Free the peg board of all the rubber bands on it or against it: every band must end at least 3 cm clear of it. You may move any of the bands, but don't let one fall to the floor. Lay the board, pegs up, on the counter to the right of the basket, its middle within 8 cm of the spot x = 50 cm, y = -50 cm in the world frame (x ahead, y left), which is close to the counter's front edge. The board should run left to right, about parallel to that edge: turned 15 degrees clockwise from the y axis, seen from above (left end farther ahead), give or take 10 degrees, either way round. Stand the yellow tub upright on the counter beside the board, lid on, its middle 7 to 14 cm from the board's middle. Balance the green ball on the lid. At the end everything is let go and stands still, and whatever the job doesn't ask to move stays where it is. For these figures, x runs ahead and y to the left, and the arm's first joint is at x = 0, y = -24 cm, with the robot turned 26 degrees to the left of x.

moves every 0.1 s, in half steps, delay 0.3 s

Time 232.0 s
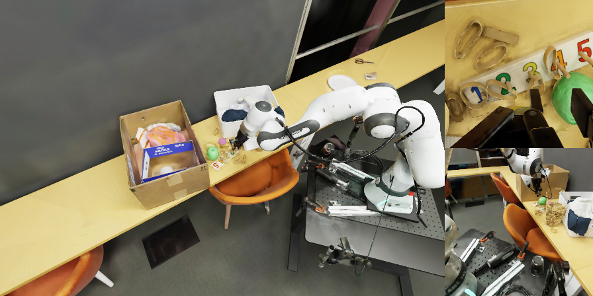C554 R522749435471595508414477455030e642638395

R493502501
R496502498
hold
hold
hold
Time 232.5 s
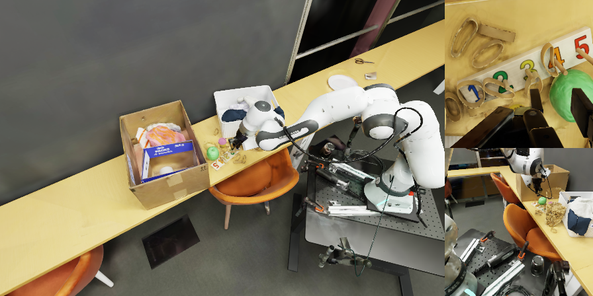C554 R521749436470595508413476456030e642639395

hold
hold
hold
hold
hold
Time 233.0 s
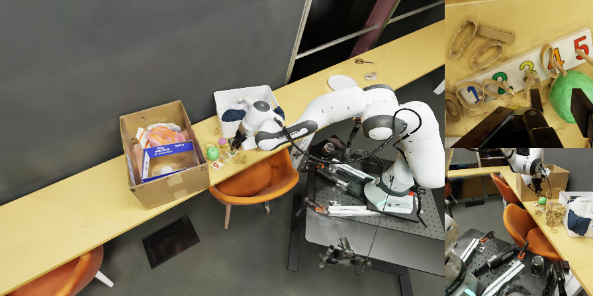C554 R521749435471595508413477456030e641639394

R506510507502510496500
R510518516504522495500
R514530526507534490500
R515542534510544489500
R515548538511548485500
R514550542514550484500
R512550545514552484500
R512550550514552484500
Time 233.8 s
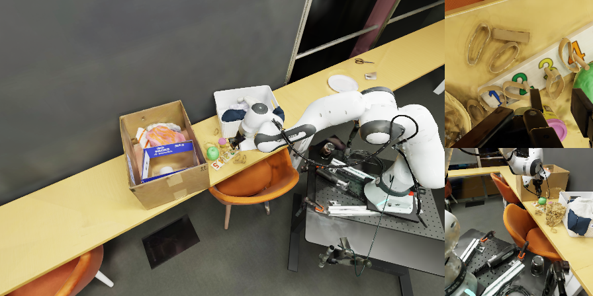C554 R524753438477597513405482473030e639641391

R511550552514552484500
R511548552514550484500
R505536542511536490500
R502534538511530490500
R503530537511528492500
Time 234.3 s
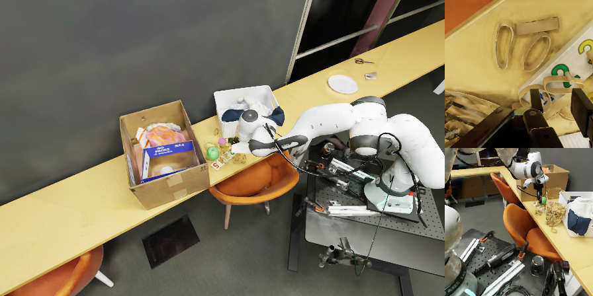C554 R528761444492597522400492503030e634649387

R504526535511528492500
R503524532510524493500
R502522529508520493500
R503522528508518493500
R503522528507518494500
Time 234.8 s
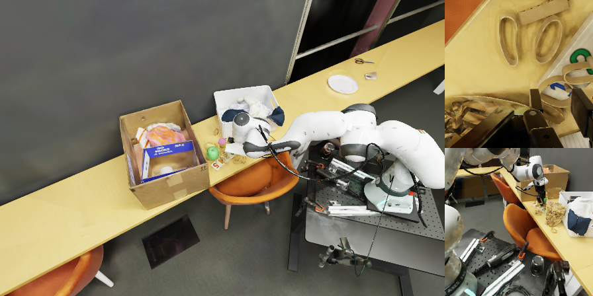C554 R530767449505596527404498527030e629659387

R503522528507518494500
R503520528506514496500
R500516524504510497500
R499512522
R500508520
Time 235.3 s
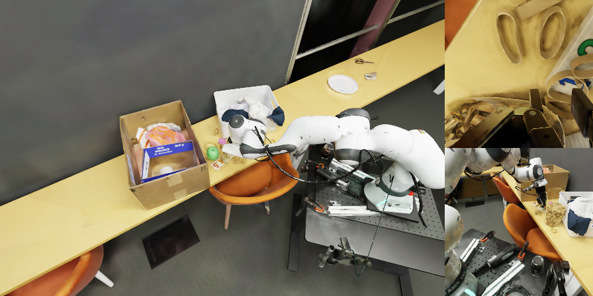C554 R531769451512595529407501538030e627666388

R500506520
R502506519
R501506516
R502506510
hold
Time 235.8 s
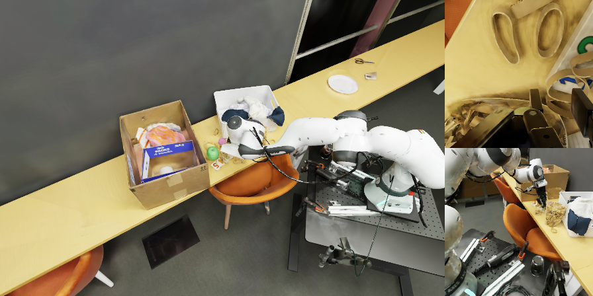C554 R531770452514594530408501540030e627669388

R498502495
R498498495
R499498497
hold
hold
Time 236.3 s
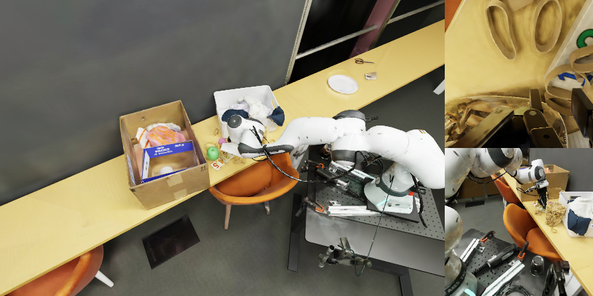C554 R531771454514595529409501541030e627670390

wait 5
R506526507
R510552516
R510562520
R508562521
R498550519
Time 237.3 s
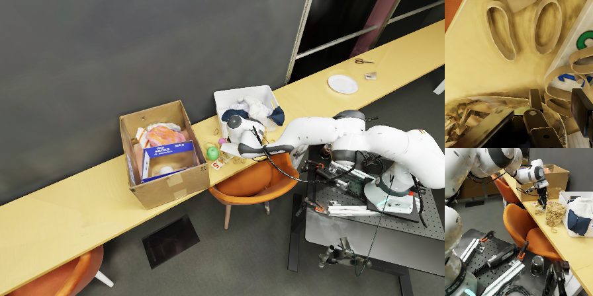C554 R531772454515595529409501541030e627670390

R490532513502496505500
R485516508502496505500
R487516505502496505500
R487512505502496505500
R487508505502496505470
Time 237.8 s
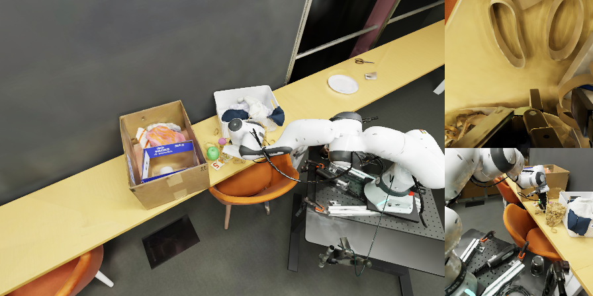C554 R534780457516594529409503542030e626674392

R489506506500496504470
R492506503501498503473
R495504502499498502482
R496504503499498502491
R497502501499498502495
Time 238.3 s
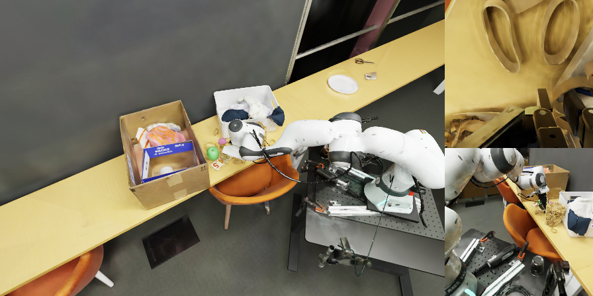C554 R533781457515594530409501541014e626675392

R500502500500498500495
R501504498500500500495
hold
hold
hold
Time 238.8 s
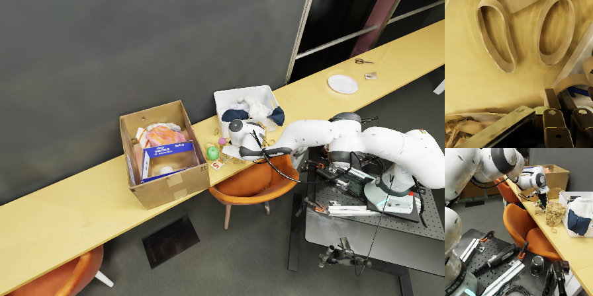C554 R533781458514594530408500540006e626675392

hold
R499462497
R498422495
R500424496
R503432493
R513452491
R520468490496502494495
R523478489496502494495
R522478490496502494495
R519478491
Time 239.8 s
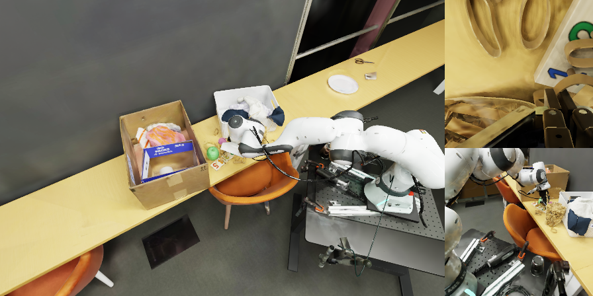C554 R530775458511595531408498539006e626672392

R515480492
R510488493
R506496496
hold
R499504502
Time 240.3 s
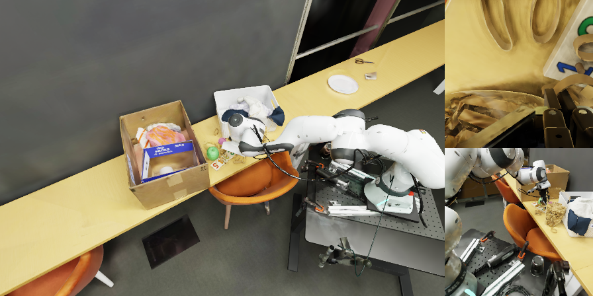C554 R532772457513595529408500540006e627670391

R496504503
R495502502
R494502504
R495502502
R495502502
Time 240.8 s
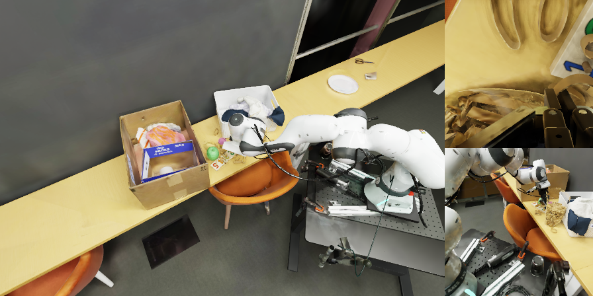C554 R533772457514595529409502540006e627667390

R495502502
R495502502
R519502487502490501495
R546504473502480501495
R572502459502474501495
R593502447501470498495
R608500440499468497495
R612500440499468497495
R594524449499476497495
R573548461499482497495
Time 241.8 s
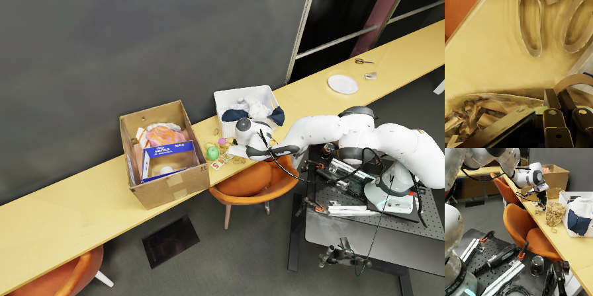C554 R537774454509594531405499530006e628661386

R548548474499488497495
R525542485499492497495
R509532491501494498495
R497520496
R495514497
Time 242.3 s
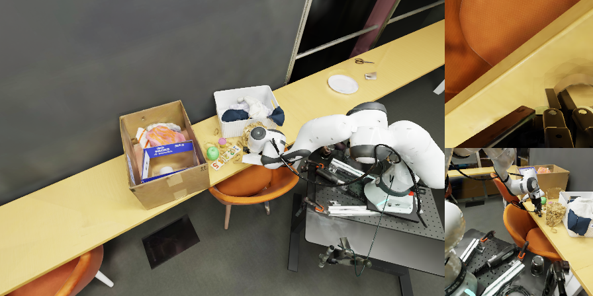C554 R552781446506595532402501518006e632651380

R494510499502494501521
R494508499502496501521
R494508499502496501519
R495508497502496501510
R496508498
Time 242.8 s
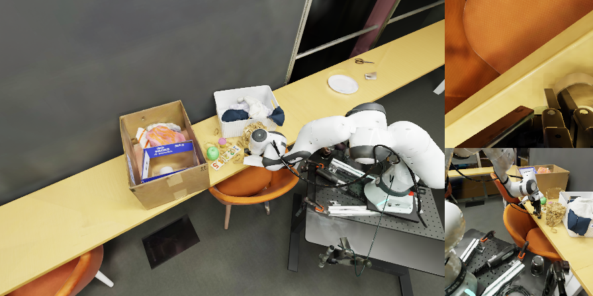C554 R553784446506595531401501517012e632651380

R497506501
R499504502
hold
hold
hold
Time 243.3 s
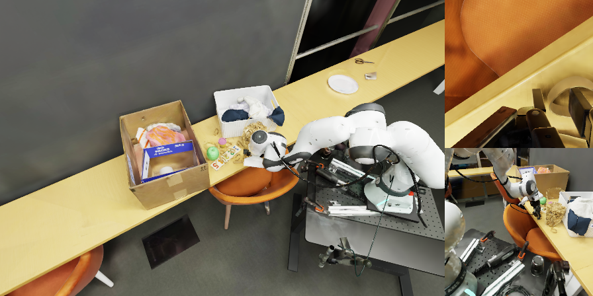C554 R552784445506594532401501514027e632652380

hold
hold
R492466489502494501500
R483432479504488502500
R472424476507472503500
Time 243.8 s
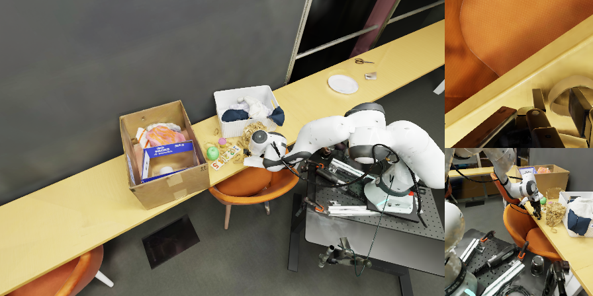C554 R553785446505594532401500515027e632651381

R465424475511460505500
R469444481513452506500
R475462488515448505500
R476474495516446503500
R477478498518444504500
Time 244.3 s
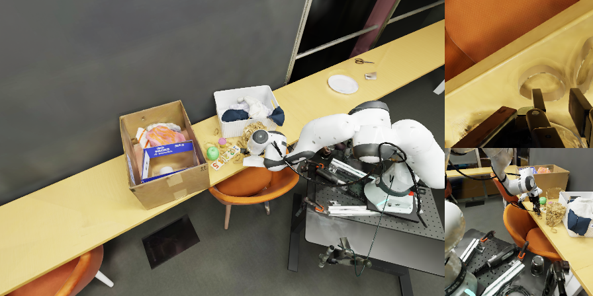C554 R545777443497593537400496502027e633648379

R472476498518444504500
R471476500518444504500
R470476499520444505500
R467478500520444505500
R466482502520444505500
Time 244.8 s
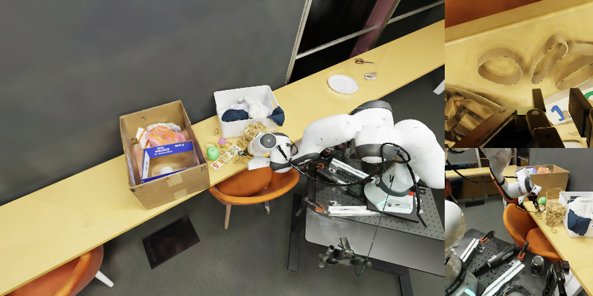C554 R537773442478588541405491468027e634647378

R463486505520444505500
R461488508520444505500
R460490510522446506500
R470494508516460503500
R468494507514464502500
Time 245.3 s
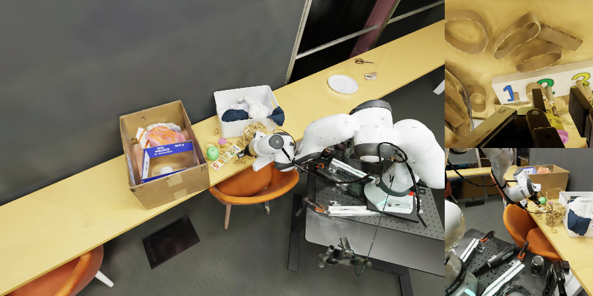C554 R529769441459582539422491438027e634647380

R465494504514464502500
R461492504514466504500
R467494509512474503500
R471498511512476503500
R470498508512476503500
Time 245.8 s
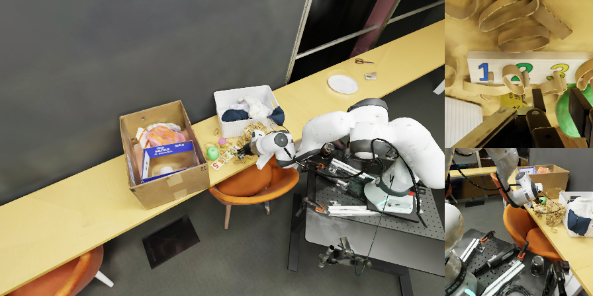C554 R525767440447578534440494420027e633649384

R469498505512474503500
R471498506512476503500
R474500508511480501500
R478500510511484501500
R481500507508488502500
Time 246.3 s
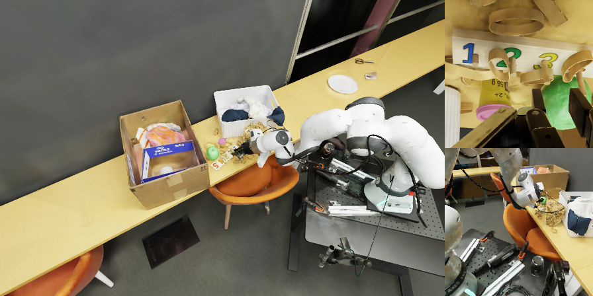C554 R521766440441575529452496412027e633651388

R484502506506490501500
R489504506506492501500
R489504508506494501500
R489502508506494501500
R491502509504496500500
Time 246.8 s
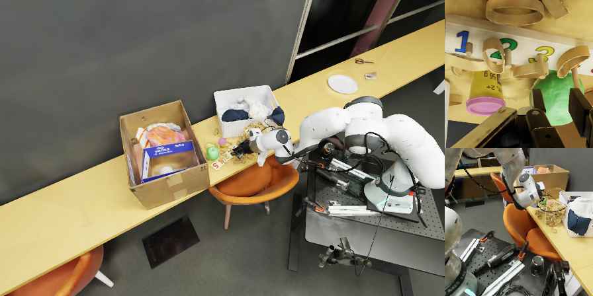C554 R519766440438574527458498409027e632652390

R494502508
R496500505
hold
hold
hold
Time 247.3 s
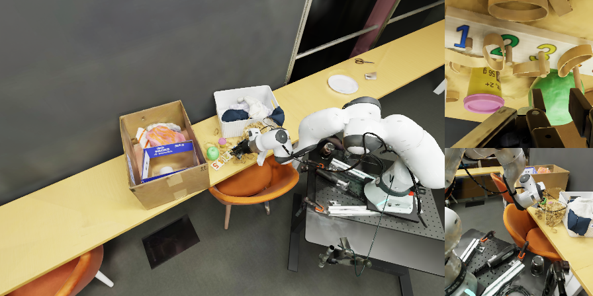C554 R518766441438573527460500408027e632654391

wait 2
R488526507
R475550515
R466568521500498500500
R460572525
R456564528
R461546522
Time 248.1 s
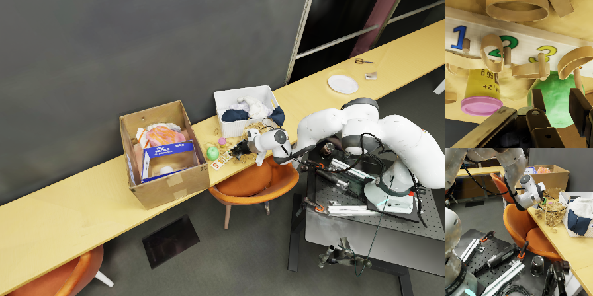C554 R516769441437573526461500408027e631657393

R467528518
R477514511
R486506507
R491504505
R496504505
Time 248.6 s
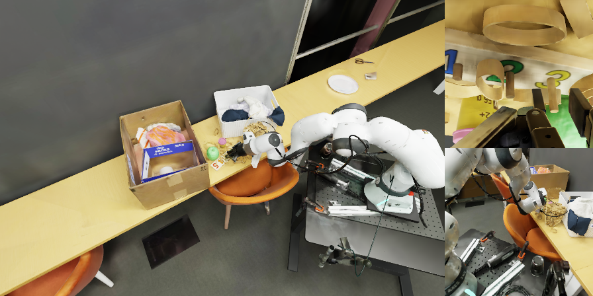C554 R511778445436573525462499408027e629667398

R498506504502504496474
R500506504502504496474
R499504502502502496477
R498504499501502498486
R498502499500502500493
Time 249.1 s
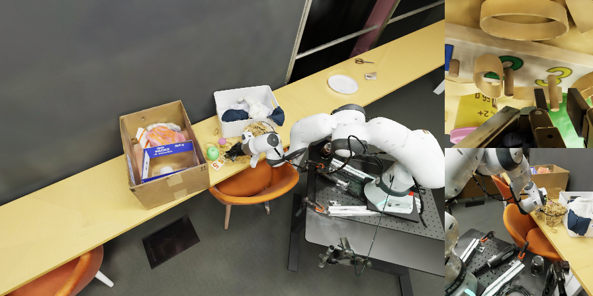C554 R510779445437573526462500408019e629669398

R501502498500500500493
R501502498500500500493
hold
hold
hold
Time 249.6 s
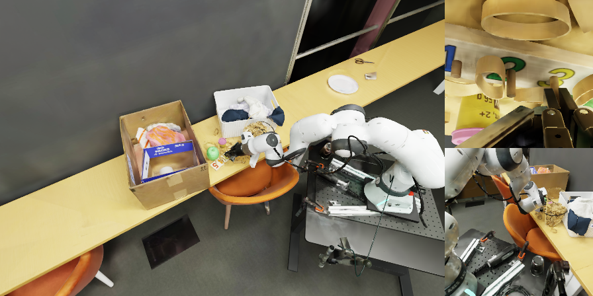C554 R510779446437573527461500408008e629668399

hold
R508486493491500491493
R515468487482502483493
R522464482472506471493
R528460482465506466493
R530460483461508466493
R527460484460508468493
R523464484459510470493
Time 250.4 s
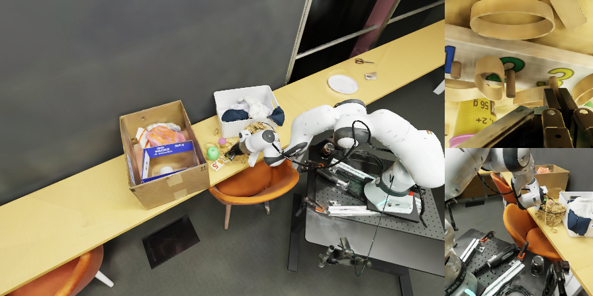C554 R510778444445581522457495410007e632665406

R517468482459510470493
R513472482461512471493
R507476486461512471493
R498482495474508481493
R496484498474510481493
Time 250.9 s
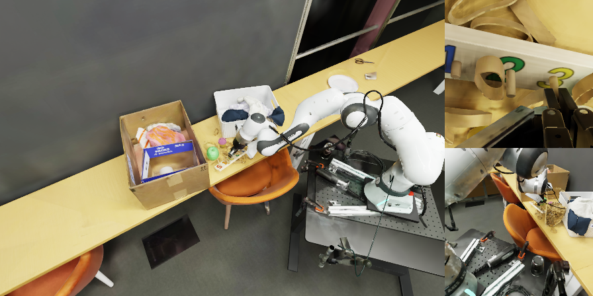C554 R517774440467595501447483417007e640661419

R498486499470512479493
R496486503475510482493
R493484506477510483493
R493484506475510482493
R489486506482508487493
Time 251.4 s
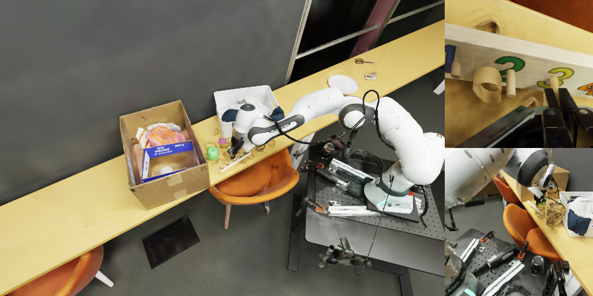C554 R520773436484597482438476425007e639667421

R482486509492506494493
R482490511
R486488511
R489486510
R491484514
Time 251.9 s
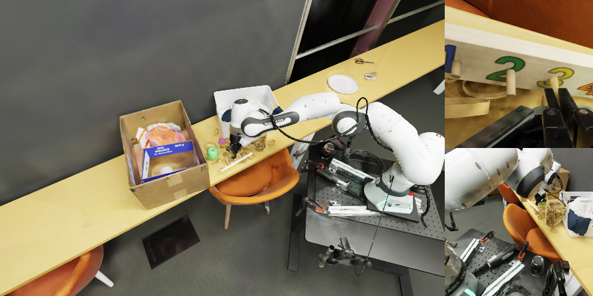C554 R521772435493595470433473431007e636676420

R494484513
R496490509
R500498504
hold
R502506501
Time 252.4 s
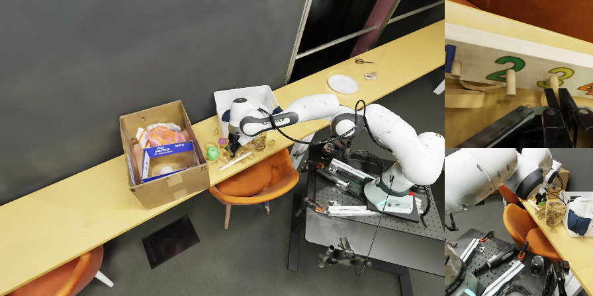C554 R519771436492595470433473431007e636678419

R502504501
hold
hold
hold
hold
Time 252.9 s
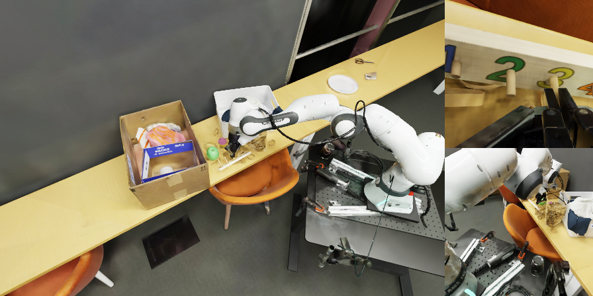C554 R519771436492595470432473431007e635678418

hold
R508460493504500502493
R516420485505498503493
R523376475516494508493
R533344467527492513493
R546330462535488514493
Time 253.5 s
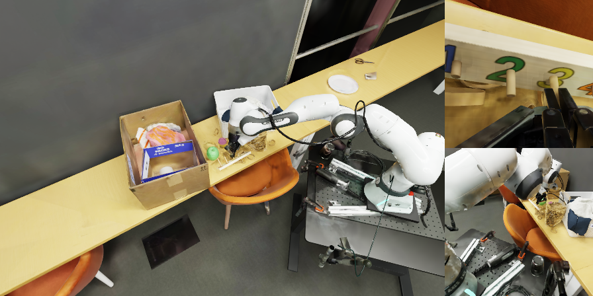C554 R519770436491595471432473432007e636676418

R562332461542488515493
R575340462546488515493
R581348467549488514493
R597356481549488514493
R608360495550488517493
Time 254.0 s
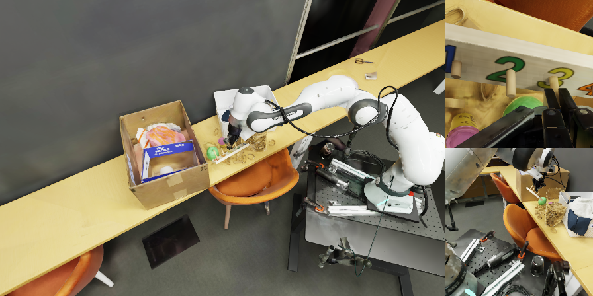C554 R514741431480597486438477425007e643652415

R624384514544490514493
R638408527539492512493
R643444538530494507493
R642470546522496506493
R635486546518494504493
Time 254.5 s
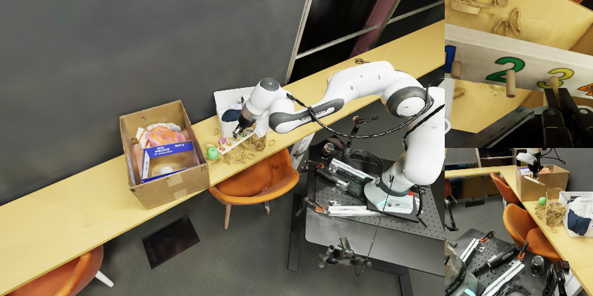C554 R521714428469595509445490417007e656627404

R604498527513494501493
R600506522509494500493
R600508522506494501493
R605510531504494500493
R612512539504494500493
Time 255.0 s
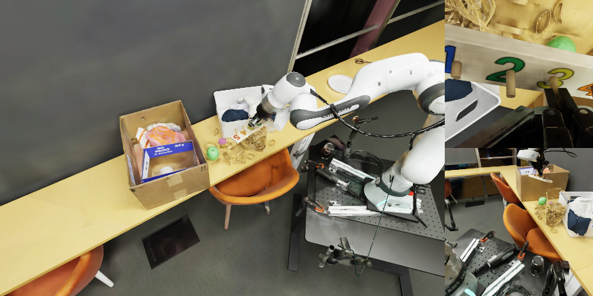C554 R539705438464591522445498417007e673614397

R615514543504494500493
R614514540504494500493
R612516539504496500493
R610516538504496500493
R610516538506496501493
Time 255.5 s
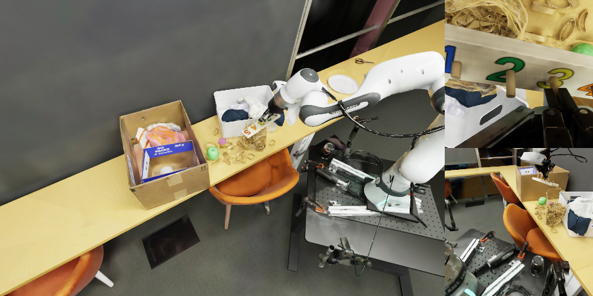C554 R554705448464590523445498417007e681610392

R610516538506494501493
R610516538506494501493
R608516537504496500493
R608516537505496498493
R606518538507496499493
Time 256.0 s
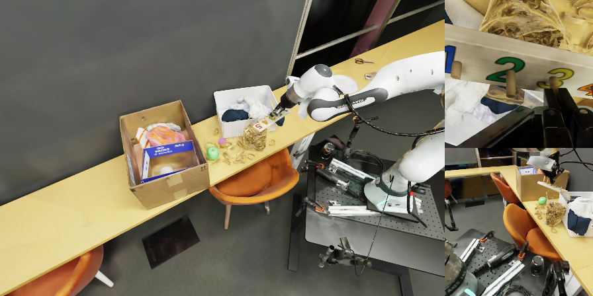C554 R569707458463590523444498417007e687608388

R604518538506496501493
R604522538506496501493
R603524539506496501493
R603524539507496499493
R601526538506496501493
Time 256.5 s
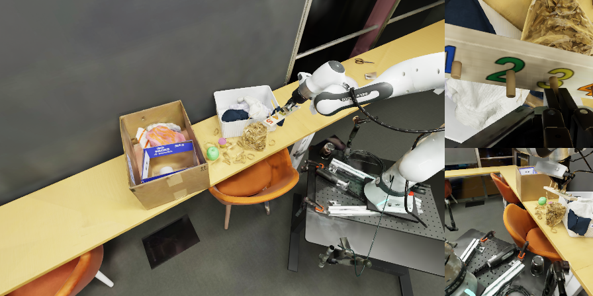C554 R585709469462589524443498418007e692606386

R599528538506496501493
R598528537506496501493
R595532538506496501493
R591534536506496501493
R589536537508496502493
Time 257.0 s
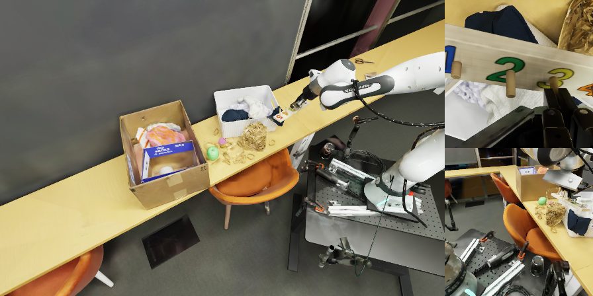C554 R600713480461589525442498418007e695606387

R584542537508496502493
R582550538508496502493
R576554540507496499493
R575562544509498500493
R572566545509498500493
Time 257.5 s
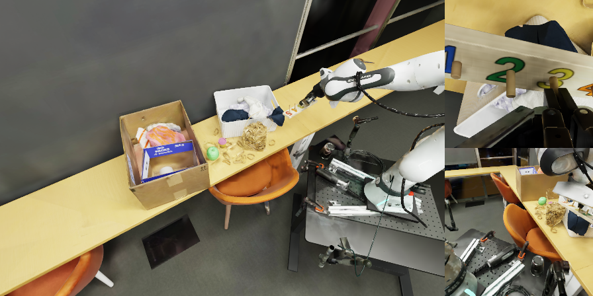C554 R614717489459587527442497419007e696606388

R568566547508498502493
R562570551509498500493
R559574554509498500493
R558578556509498500493
R556586555508498502493
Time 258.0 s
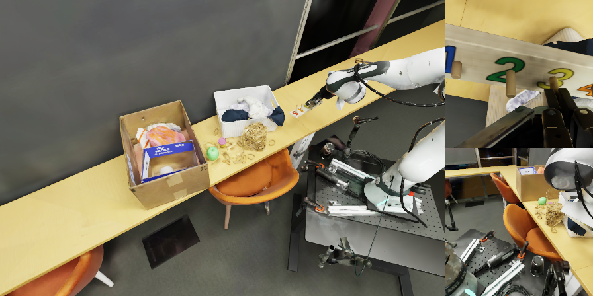C554 R628726498456585529441497420007e694607395

R554590554510498502493
R549594552507498503493
R545596550507498503493
R543598549507498503493
R542598546507498503493
